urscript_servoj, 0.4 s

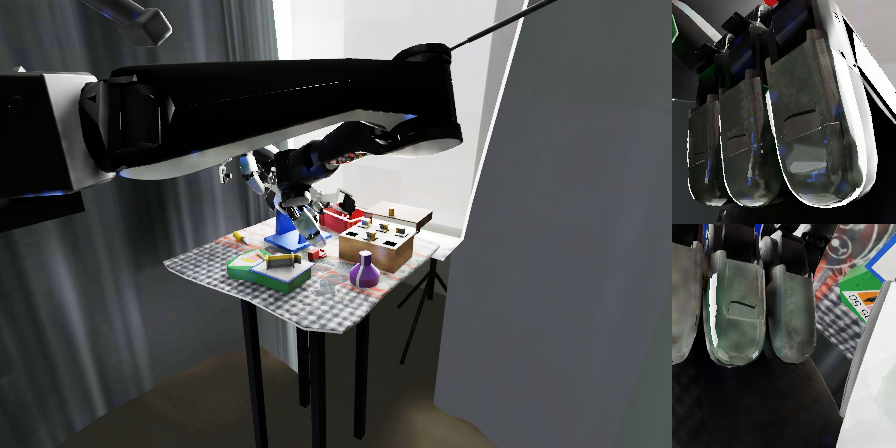R joints -23 -62 37 -92 -25 -11, 394 -80 81, -14 11 -98, -61 -79 0, 29, tips 52 101 66, 58 49 73, 21 78 1, 33 77 -15, 45 76 -30. L joints 11 -57 77 -32 21 63, 478 155 129, -26 -79 -56, 96 -17 -21, 13, tips 28 -99 67, 31 -62 74, 12 -85 1, 27 -83 -11, 43 -81 -24. Camera -200 -564 416, 75 55 -37, 59 -81 0
servoj([-0.4035, -1.0817, 0.6514, -1.6088, -0.4367, -0.1990]) # right
rq_move(177) # right
set_thumb([0.052, 0.101, 0.066]) # right
set_index([0.058, 0.049, 0.073]) # right
set_middle([0.021, 0.078, 0.001]) # right
set_ring([0.033, 0.077, -0.015]) # right
set_little([0.045, 0.076, -0.030]) # right
servoj([0.1872, -1.0006, 1.3520, -0.5539, 0.3730, 1.0990]) # left
rq_move(222) # left
set_thumb([0.028, -0.099, 0.067]) # left
set_index([0.031, -0.062, 0.074]) # left
set_middle([0.012, -0.085, 0.001]) # left
set_ring([0.027, -0.083, -0.011]) # left
set_little([0.043, -0.081, -0.024]) # left

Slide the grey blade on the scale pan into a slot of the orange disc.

servoj([-0.4186, -1.1037, 0.6060, -1.6279, -0.5264, -0.1736]) # right
rq_move(161) # right
set_index([0.058, 0.050, 0.072]) # right
servoj([0.2189, -0.9937, 1.3281, -0.5382, 0.3239, 1.0797]) # left
rq_move(255) # left
set_thumb([0.028, -0.100, 0.068]) # left
